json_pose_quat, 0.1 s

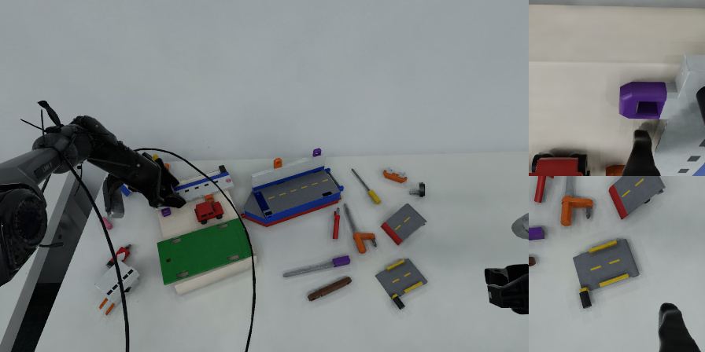R 233 -274 175, 61 4 -79, 8 -100 0, 33. L 492 237 55, 17 -47 -87, 93 37 -2, 51. Camera 37 36 585, 68 1 -73, -1 -100 -3
{"right": {"position": [0.233, -0.274, 0.175], "rotation": [0.011, -0.946, -0.036, -0.322], "gripper": 0.033}, "left": {"position": [0.492, 0.237, 0.055], "rotation": [0.207, 0.541, 0.801, -0.153], "gripper": 0.051}}

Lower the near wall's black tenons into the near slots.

{"right": {"position": [0.233, -0.275, 0.175], "rotation": [0.011, -0.946, -0.037, -0.322], "gripper": 0.032}, "left": {"position": [0.492, 0.234, 0.053], "rotation": [0.209, 0.544, 0.799, -0.148], "gripper": 0.052}}
